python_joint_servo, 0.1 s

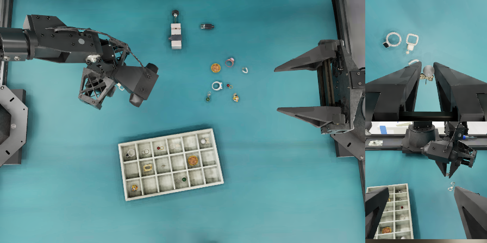R joints -2 -54 71 -1 -12 1, 4 -181 273, 1 100 -9, 100 -1 0, 64. L joints 16 5 31 0 55 42, 88 156 59, -1 3 -100, -90 44 2, 12. Camera -152 -8 794, 20 0 -98, -2 -100 0
right.servo_j([-0.038, -0.946, 1.235, -0.022, -0.204, 0.022])
right.gripper.move(0.064)
left.servo_j([0.277, 0.095, 0.537, -0.004, 0.968, 0.731])
left.gripper.move(0.012)

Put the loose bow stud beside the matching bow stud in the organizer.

left.servo_j([0.185, 0.167, 0.424, -0.006, 1.000, 0.772])
left.gripper.move(0.004)
